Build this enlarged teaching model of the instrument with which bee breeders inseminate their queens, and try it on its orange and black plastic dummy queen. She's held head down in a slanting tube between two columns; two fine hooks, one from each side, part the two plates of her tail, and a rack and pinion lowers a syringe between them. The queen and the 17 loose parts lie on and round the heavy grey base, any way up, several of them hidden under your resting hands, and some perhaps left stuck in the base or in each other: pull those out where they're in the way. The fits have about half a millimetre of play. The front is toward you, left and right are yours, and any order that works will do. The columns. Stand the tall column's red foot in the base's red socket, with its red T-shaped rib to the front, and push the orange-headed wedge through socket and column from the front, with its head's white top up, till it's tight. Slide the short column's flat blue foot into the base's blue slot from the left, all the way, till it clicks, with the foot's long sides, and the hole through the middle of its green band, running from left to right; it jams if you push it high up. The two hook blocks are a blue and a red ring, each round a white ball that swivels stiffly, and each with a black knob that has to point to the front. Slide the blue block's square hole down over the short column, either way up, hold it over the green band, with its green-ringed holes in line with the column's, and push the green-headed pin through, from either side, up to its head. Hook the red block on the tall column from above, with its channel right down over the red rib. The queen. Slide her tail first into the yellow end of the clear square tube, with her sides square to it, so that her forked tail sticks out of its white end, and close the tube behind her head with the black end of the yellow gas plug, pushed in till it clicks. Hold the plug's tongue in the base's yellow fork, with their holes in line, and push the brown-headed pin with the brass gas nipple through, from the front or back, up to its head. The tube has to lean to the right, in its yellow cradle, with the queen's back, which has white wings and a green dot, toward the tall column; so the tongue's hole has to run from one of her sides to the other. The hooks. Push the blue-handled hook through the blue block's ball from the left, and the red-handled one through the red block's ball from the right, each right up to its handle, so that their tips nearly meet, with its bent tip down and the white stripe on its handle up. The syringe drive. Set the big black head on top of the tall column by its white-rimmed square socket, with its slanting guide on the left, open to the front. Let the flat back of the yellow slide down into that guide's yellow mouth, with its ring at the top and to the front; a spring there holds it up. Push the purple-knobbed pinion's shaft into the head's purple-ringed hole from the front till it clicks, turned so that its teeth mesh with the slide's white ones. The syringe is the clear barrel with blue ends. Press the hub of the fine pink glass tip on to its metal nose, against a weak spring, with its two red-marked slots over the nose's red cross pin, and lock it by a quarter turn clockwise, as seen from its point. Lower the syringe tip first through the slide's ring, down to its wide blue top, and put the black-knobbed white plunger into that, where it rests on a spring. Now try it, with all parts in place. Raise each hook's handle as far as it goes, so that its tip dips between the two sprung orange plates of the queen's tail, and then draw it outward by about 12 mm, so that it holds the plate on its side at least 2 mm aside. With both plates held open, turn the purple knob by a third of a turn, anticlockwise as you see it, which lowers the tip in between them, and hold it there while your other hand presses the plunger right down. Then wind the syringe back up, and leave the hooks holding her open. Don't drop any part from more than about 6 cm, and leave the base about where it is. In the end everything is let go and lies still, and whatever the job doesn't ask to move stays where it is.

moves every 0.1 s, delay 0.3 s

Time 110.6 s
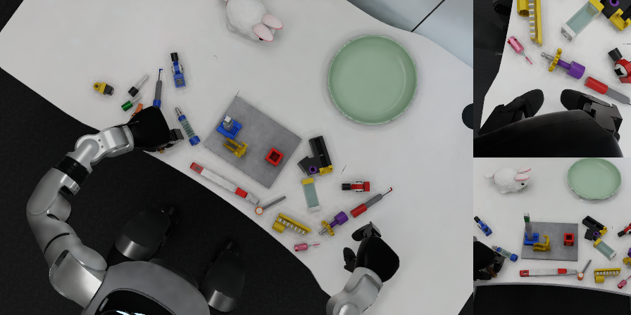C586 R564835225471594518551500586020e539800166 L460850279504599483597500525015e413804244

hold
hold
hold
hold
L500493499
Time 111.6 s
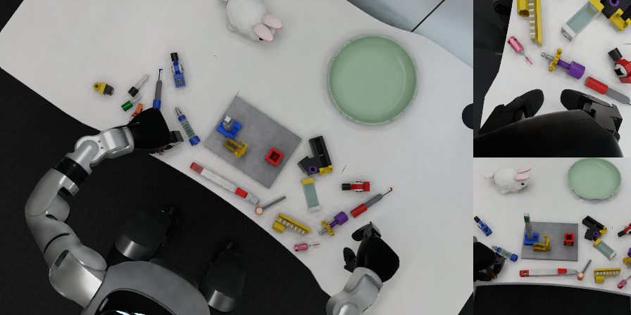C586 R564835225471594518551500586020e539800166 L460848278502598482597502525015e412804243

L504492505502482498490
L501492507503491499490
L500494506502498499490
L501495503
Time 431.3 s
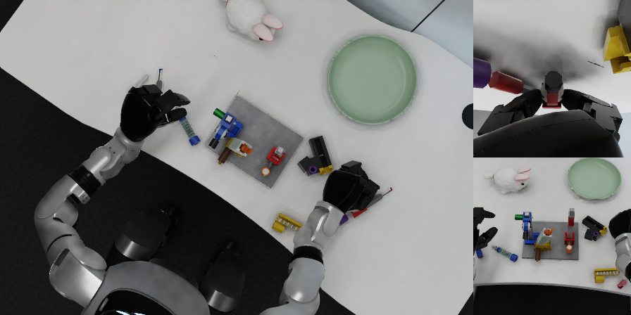C586 R575844255576565501499500600021e535799202 L476814296584541536526412541030e415808242

R446452520505468500490
R435451523507464497490
R437448517508465494490
R437446508509467490490
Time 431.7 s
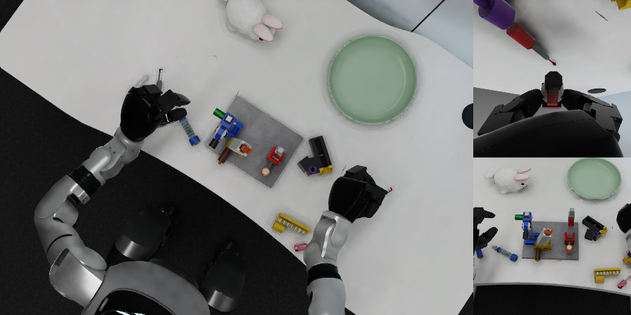C586 R570827255576563517480497598021e544787194 L476814296584541536526412541030e415808242

R437445503510468488490
R437446495510469486490
R437447490511471484490
R438462492511473483490
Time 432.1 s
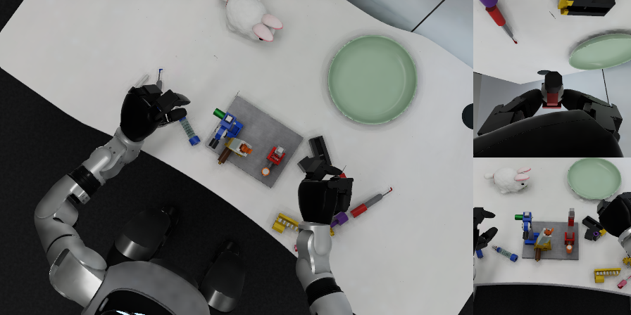C586 R551808259569552550445493583021e547777188 L476814296584541536526412541030e415808242

R439476497512475482490
R456508511508484488490
R472532524505492494490
R482542525503498498490
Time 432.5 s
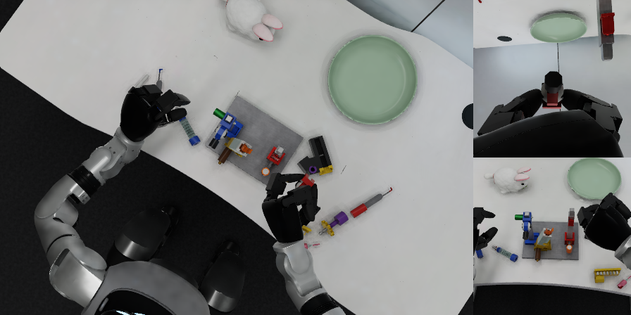C586 R531794257557532576421498561021e547774186 L476814296584541536526412541030e415808242

R488536520503501498490
R493518511503500499490
R498504505
R501497501
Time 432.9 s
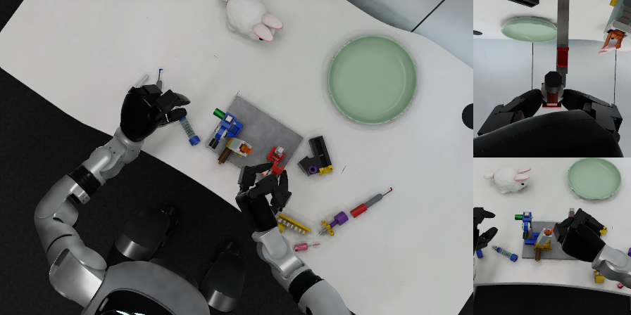C586 R521808265552527581416502554021e545782195 L476814296584541536526412541030e415808242

R498497500
R498497500
R498497499
R498496500
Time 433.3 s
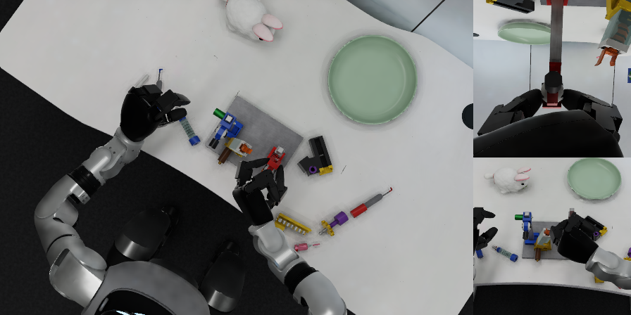C586 R521810266553526581416503554021e543785198 L476814296584541536526412541030e415808242

R498497500
R498498500
hold
hold
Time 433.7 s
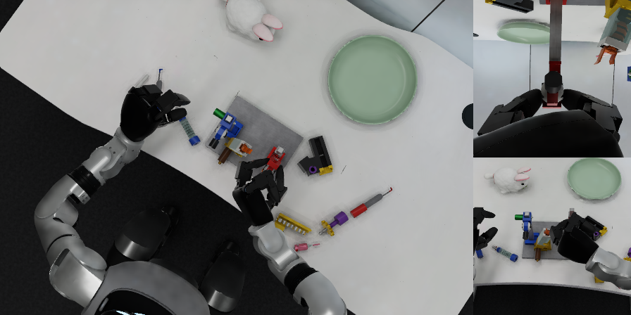C586 R521809266552525581416501554021e543785198 L476814296584541536526412541030e415808242

hold
hold
R501500501495500503490
R501501503489500506490
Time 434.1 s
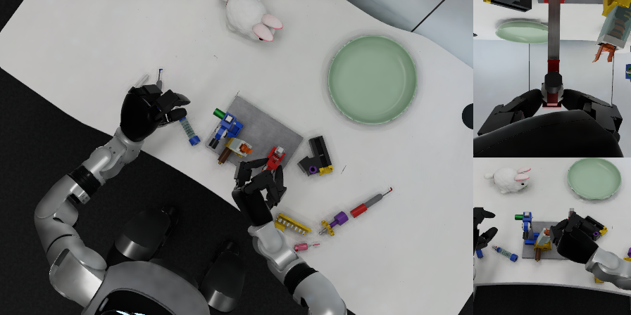C586 R521809266552525582416501554021e544785198 L476814296584541536526412541030e415808242

R502502504484500509490
R502503503483500510490
R502504502483500511490
R502503503483499511490
R502503503482499510490
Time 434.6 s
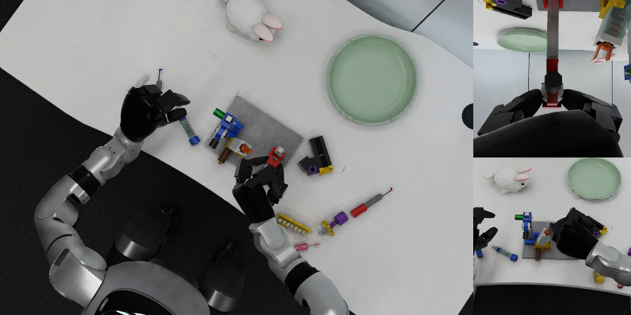C586 R521808267549540577415501553020e544781198 L476814296584541536526412541030e415808242

R502502503482499510490
R503503503488500507490
R504502504494501504490
R505501505
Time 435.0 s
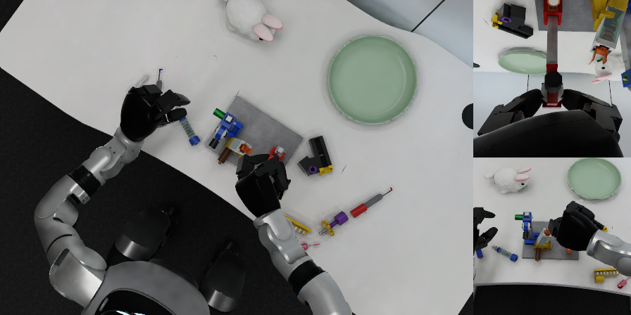C586 R521809268542560568414502552020e544777198 L476814296584541536526412541030e415808242

R504500506
R503498504
R503498503
R502497502
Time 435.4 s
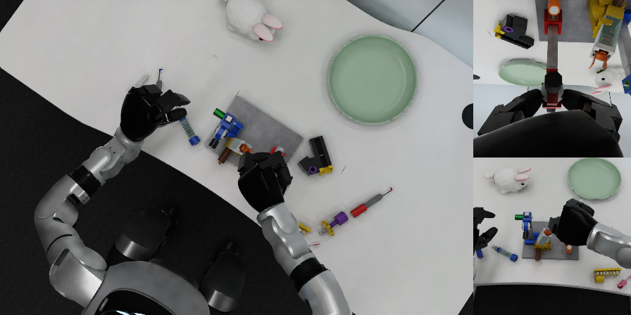C586 R522810269540565564415502552020e544775199 L476814296584541536526412541030e415808242

R502497502
R501497502
R501497502
R501498501
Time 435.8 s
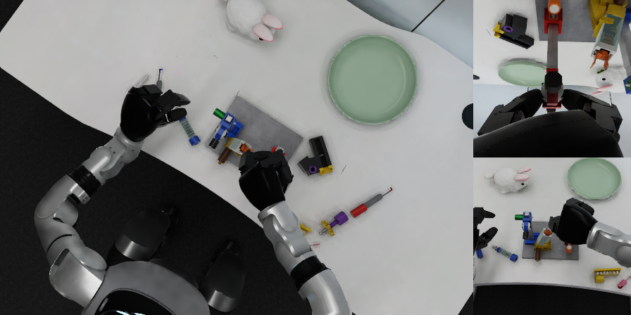C586 R522810269540565564415502552020e544775199 L476814296584541536526412541030e415808242

hold
R501501500
R501504500
R501505500
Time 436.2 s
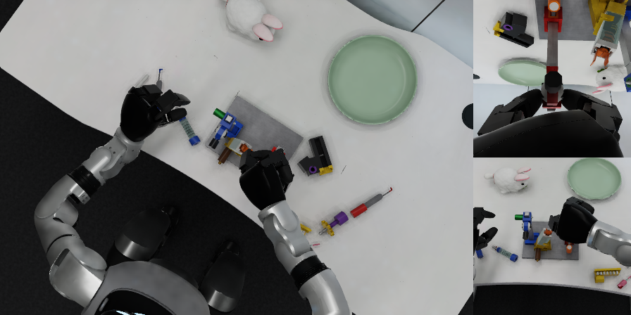C586 R522810269540565564415501552020e544775199 L476814296584541536526412541030e415808242

R500507500
R501508500
R501508499
R501507499
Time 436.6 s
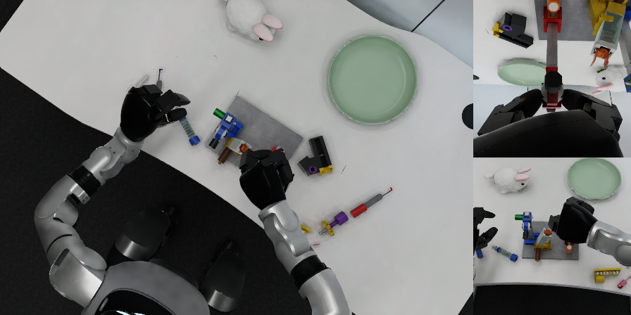C586 R522810270540565564415501552020e544775199 L476814296584541536526412541030e415808242

R501505499
R501504499
R501503499
R501503499
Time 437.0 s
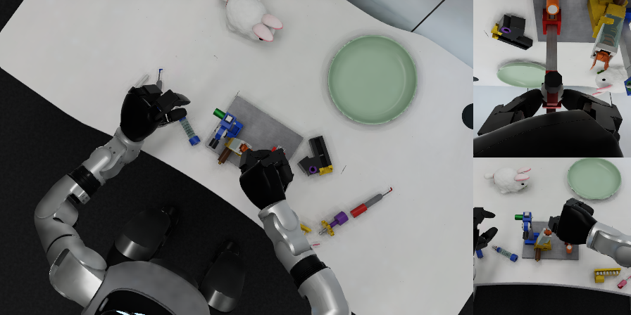C586 R522812270540565564415501552020e544776200 L476814296584541536526412541030e415808242

R501503499
R500502499
hold
R500503500
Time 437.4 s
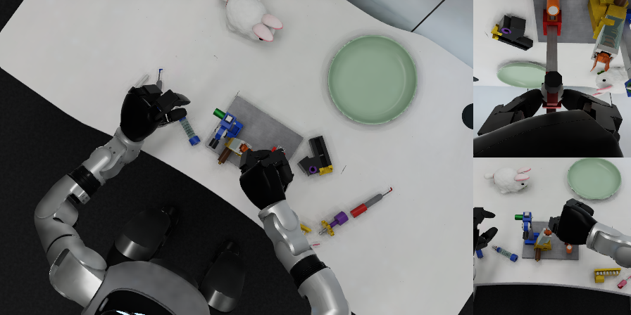C586 R523812269540565564415501552020e544776200 L476814296584541536526412541030e415808242

R501505500
R500507500
R500507500
R500504500
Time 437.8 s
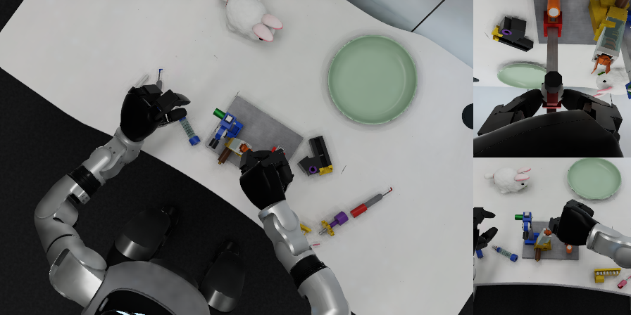C586 R523813269540565564415501552020e544777200 L476814296584541536526412541030e415808242

hold
hold
hold
R500502500
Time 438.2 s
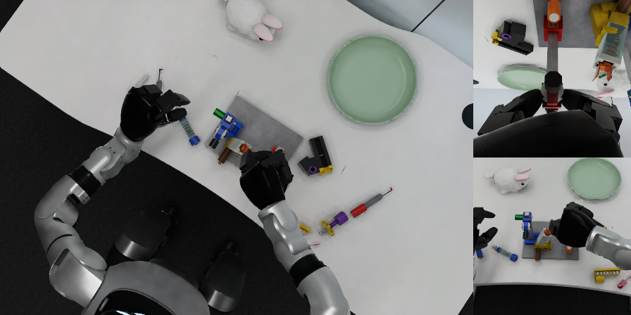C586 R523815269540565564415501552020e544778200 L476814296584541536526412541030e415808242

R500505500
R500506500
R500506500
R500505499
R500505499
R500505499
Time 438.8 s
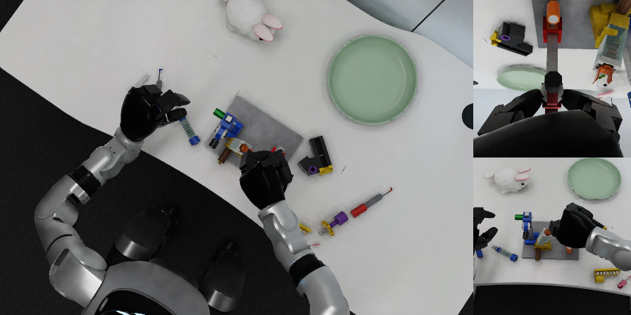C586 R522816270540565565415500552020e544779200 L476814296584541536526412541030e415808242

R500505499
R500505499
R500505499
R500505498
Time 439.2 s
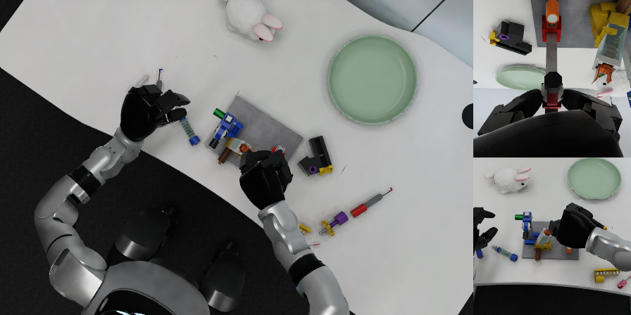C586 R522816270540564566415500552020e544779200 L476814296584541536526412541030e415808242

R500505498
R500505498
R500505499
R500505498
R500505498
R500505498
R500504498
R499503497
R498502496
R499501495
R499501496
R498501497
R499501498
R499501498
R499501498
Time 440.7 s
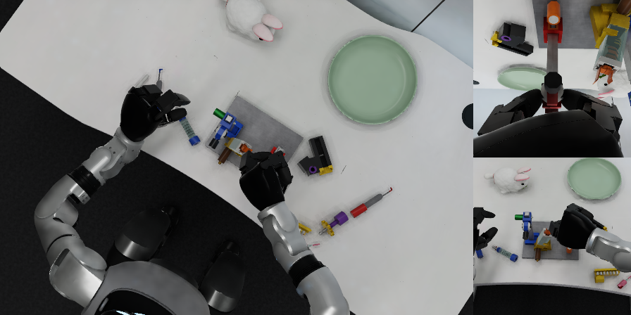C586 R522816269541564565415501553020e544779200 L476814296584541536526412541030e415808242

R499501498
R499501498
hold
hold
hold
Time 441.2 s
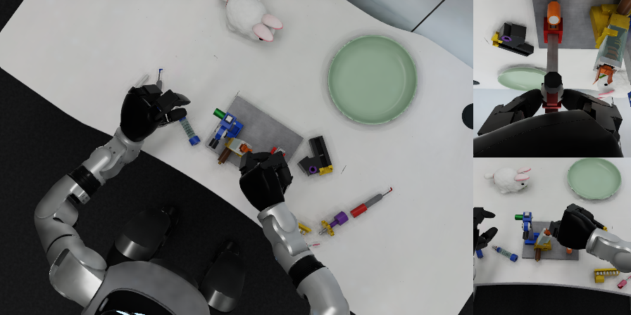C586 R522816269541565565415501553020e544779200 L476814296584541536526412541030e415808242

hold
R500500501500500500524
R501500503500500500524
R501500503500500500519
R502497504501501501513
R502496503502500501510
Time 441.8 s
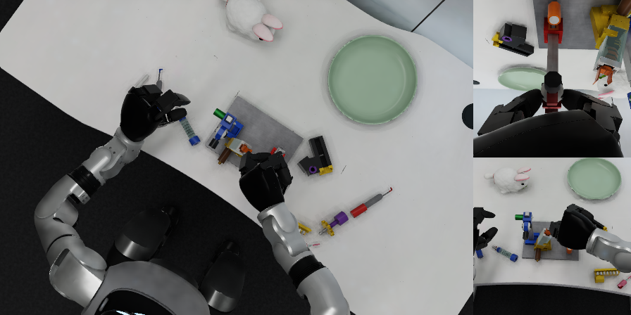C586 R522817268540565564415502552026e544779200 L476814296584541536526412541030e415808242

R501496503502500501508
R502496503502501500506
R502496503502501500506
R502496503502501500506
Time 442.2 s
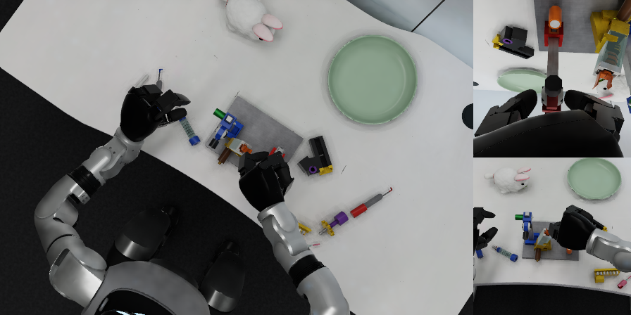C586 R522817268540566564414502551033e544779200 L476814296584541536526412541030e415808242

R501497502502501500505
R500497502501500500505
R499498501501500500505
R499500500500500500505
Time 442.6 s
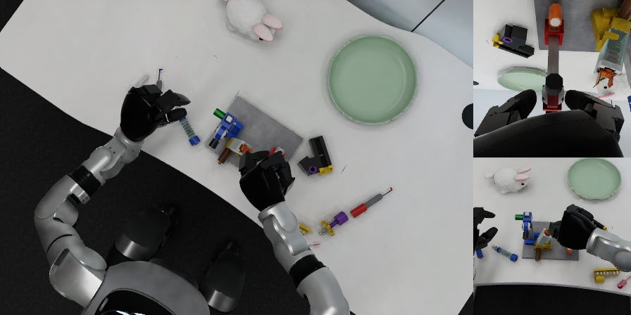C586 R523816269541565564415502552034e544779200 L476814296584541536526412541030e415808242

R500501500500500500505
R500501500499500501505
R500501500500500501505
R500501499500500500505
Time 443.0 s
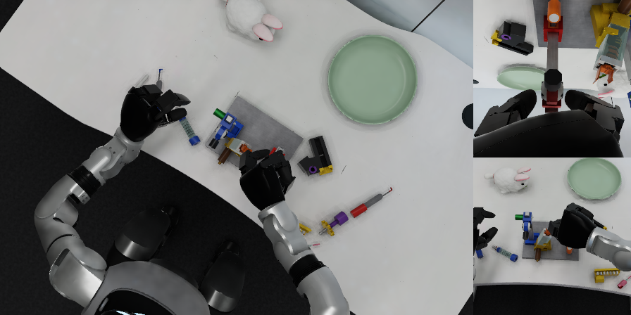C586 R523816269541564565415501552034e544779200 L476814296584541536526412541030e415808242

R500501499500500500505
R500500500500500500505
R500500500500500500505
R497495494500500500505
R493489488500500500505
R493481484500500500505
R495475484500500499505
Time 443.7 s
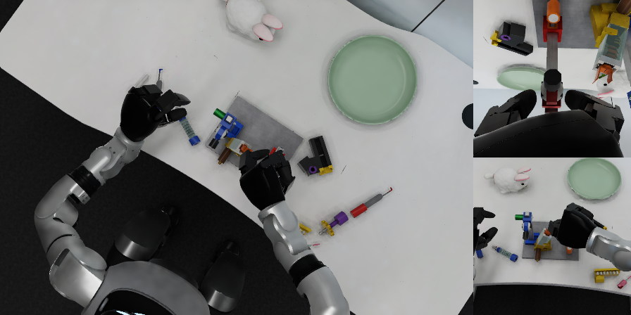C586 R523816269540565564415501553034e544778199 L476814296584541536526412541030e415808242

R505461479500500499505
R511451473499500500505
R516456472494504503505
R515467475490507507505
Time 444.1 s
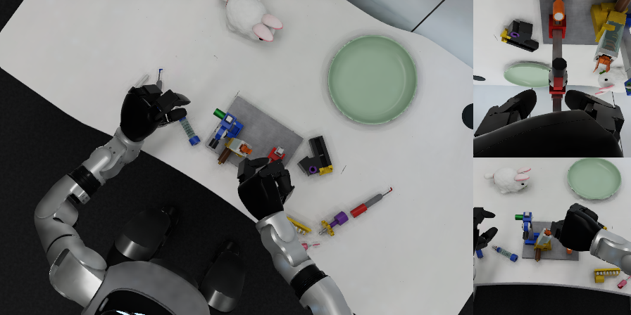C586 R523807263542564564416502554034e545773193 L476814296584541536526412541030e415808242

R523502491483515514505
R532530505479523519505
R534549507477527523505
R536553499478529525505
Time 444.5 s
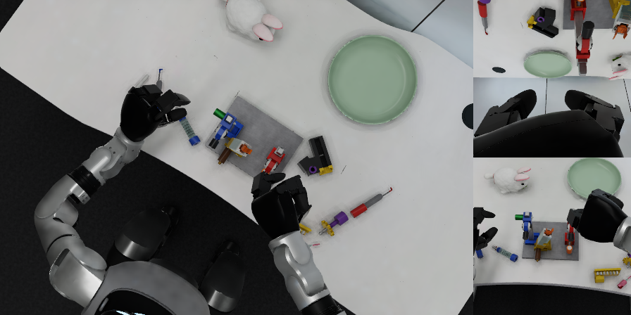C586 R530793255545571554422502562034e546765184 L476814296584541536526412541030e415808242

R530554488478527527505
R525555483479526528505
R514562489482521525505
R505569498485517521505
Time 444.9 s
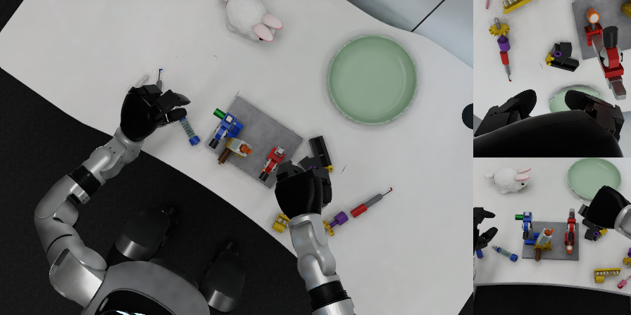C586 R540811256532593519444502583034e546769190 L476814296584541536526412541030e415808242

R503545502492510512505
R507517501497507504505
R506500500500503500505
R502500499500501500505
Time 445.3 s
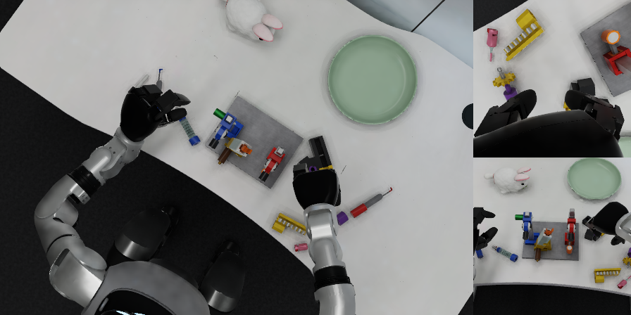C586 R542833253507600495461507592034e546777194 L476814296584541536526412541030e415808242

R501500499500500500505
R501500499499500500505
R501500500500500500505
R501500500500500500505
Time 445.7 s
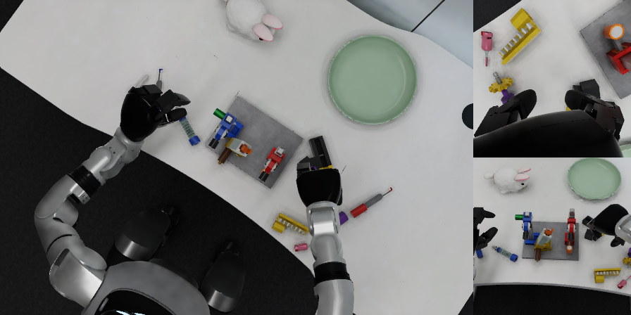C586 R543833253507600495463507593034e545779196 L476814296584541536526412541030e415808242

R500499500500500500505
R500499500500500500505
R499505509500500500518
R497511518500500500518
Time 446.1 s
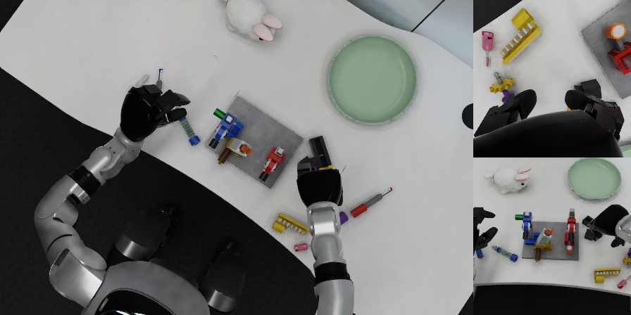C586 R543834253507600495463507593034e545779196 L476814296584541536526412541030e415808242

R497514524500501500515
R499515523500502499511
R500515522500502499508
R501514519500502500507
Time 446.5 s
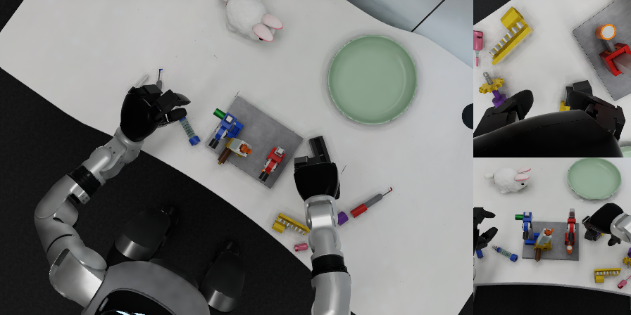C586 R541836258507600495462507592044e543781201 L476814296584541536526412541030e415808242

R502511514499502500506
R504510506499502500506
R504510501500502500506
R503511499500501500505
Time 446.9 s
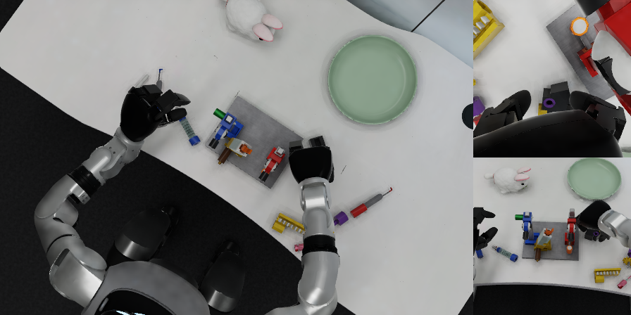C586 R540841266507600495463507593047e538786208 L476814296584541536526412541030e415808242

R502511499500500499505
R502510499500500499505
R502510498499500499505
R502510498499499499505
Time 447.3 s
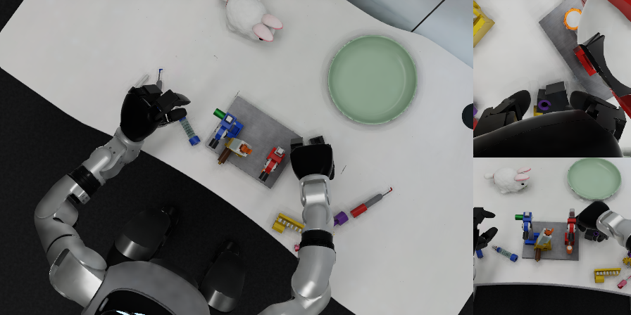C586 R540844267506600496464506593047e536788210 L476814296584541536526412541030e415808242

R502510498499499499505
R502508497499500499505
R502505497499500499505
R501503498499499498505
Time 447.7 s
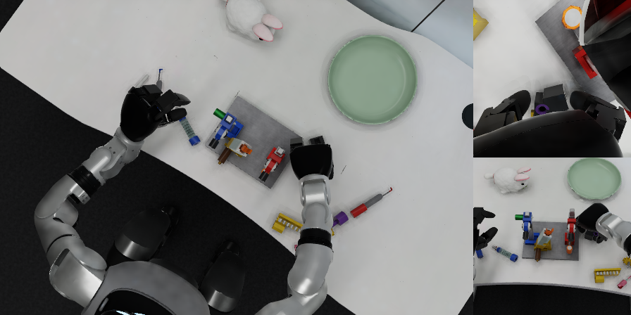C586 R540846267506600496465506593047e534790211 L476814296584541536526412541030e415808242

R502503498499499498505
R502503498499499498505
R501503498499500499505
R500503498499500499505
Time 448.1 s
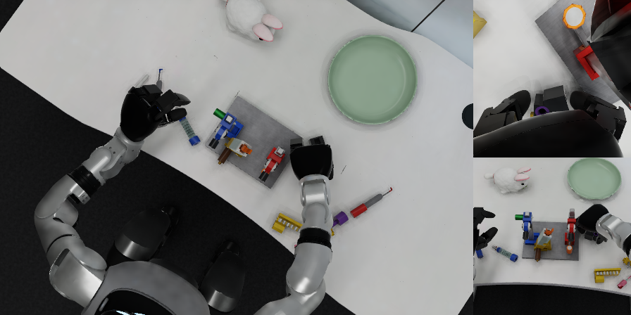C586 R540847267506600496465506593047e534791211 L476814296584541536526412541030e415808242

R500502499499500500505
R500501499500500500505
R501500499500500500505
R500500499500500500505
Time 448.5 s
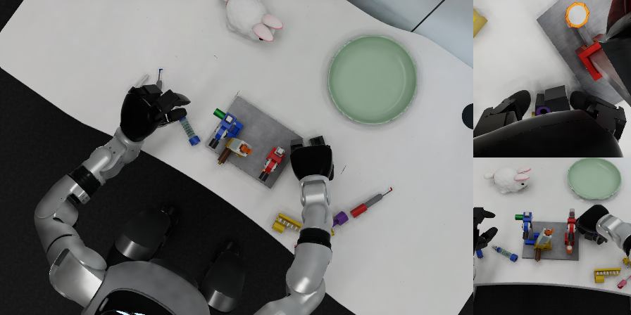C586 R541848266507600495464507593047e534791211 L476814296584541536526412541030e415808242

R500500500500500500505
R500500500500500500460
R501500500500500500460
R500500500500500500462
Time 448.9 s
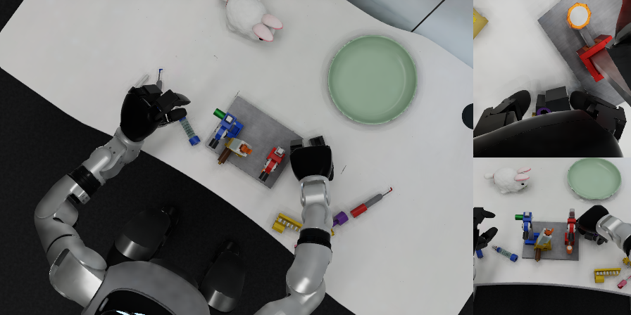C586 R541848266507600495464507593047e534791211 L476814296584541536526412541030e415808242

R500500500500500500466
R500500500500500500466
R500500500500500500466
hold
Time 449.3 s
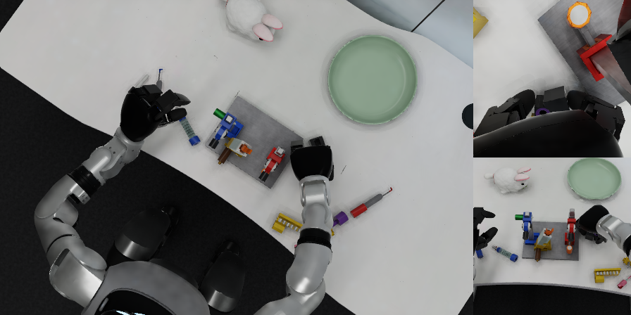C586 R541848266507600495464507593038e534791211 L476814296584541536526412541030e415808242

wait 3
R500491500 L493482493498504496492
R500482500 L486462487495507491492
R494480490501502512490 L494460476490513482494
R489482482502504524490 L507469468487518476500
R483475473505505535490 L511476466486519472500
